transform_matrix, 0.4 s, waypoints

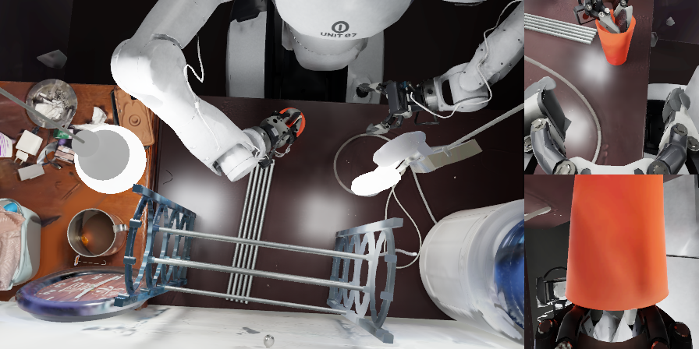R 234 -58 35, -53 62 -58, -76 -65 0, 7. L 220 101 98, 17 -92 -36, -98 -18 0, 102. Camera 584 -132 1333, -15 -1 -99, -5 100 0
right matrix: 0.374 -0.761 -0.529 0.234 -0.438 -0.648 0.622 -0.058 -0.817 -0.001 -0.577 0.035; gripper: 0.007
left matrix: 0.069 -0.984 0.166 0.220 -0.352 -0.179 -0.919 0.101 0.933 0.005 -0.359 0.098; gripper: 0.102

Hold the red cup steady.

right matrix: 0.375 -0.762 -0.529 0.235 -0.437 -0.648 0.623 -0.058 -0.817 -0.003 -0.576 0.035; gripper: 0.013
left matrix: 0.069 -0.984 0.165 0.220 -0.354 -0.179 -0.918 0.101 0.933 0.005 -0.360 0.098; gripper: 0.103
